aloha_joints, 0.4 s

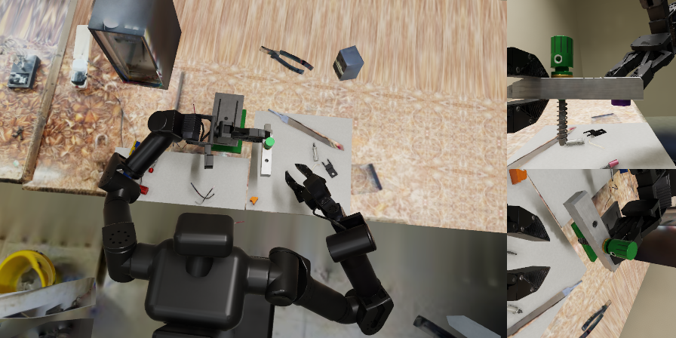R joints 20 -53 -61 -156 -75 72 24, 353 -236 174, 65 53 -55, 69 -70 14, 35. L joints -54 26 -44 -87 -25 -47 -31, 454 -130 199, 7 -99 -13, 6 14 -99, 26. Camera -20 -146 1445, 28 3 -96, 13 -99 0
[-0.946, 0.452, -0.768, -1.522, -0.445, -0.814, -0.540, 0.25, 0.353, -0.928, -1.060, -2.717, -1.302, 1.263, 0.418, 0.34]

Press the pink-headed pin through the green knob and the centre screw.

[-0.946, 0.452, -0.768, -1.522, -0.445, -0.814, -0.540, 0.00, 0.526, -0.798, -1.077, -2.775, -1.137, 1.150, 0.485, 0.33]
